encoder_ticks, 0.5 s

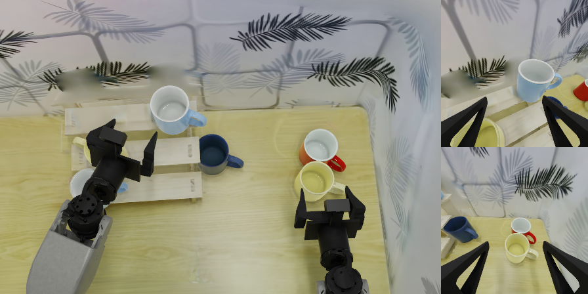R joints 32 -4 -3 125 -3 -27 0, 436 -258 206, 92 -2 -40, -1 -100 3, 89. L joints -5 26 -17 -115 25 33 -4, 574 129 261, 86 -36 -37, -38 -92 1, 89. Camera 252 -27 1292, 26 -2 -96, -5 -100 0
2410,2002,2012,3472,2013,1742,2052,89,1994,2339,1857,740,2332,2421,2006,89

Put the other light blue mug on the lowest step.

2410,2002,2012,3472,2013,1742,2052,89,2105,2433,1807,818,2364,2355,2250,90
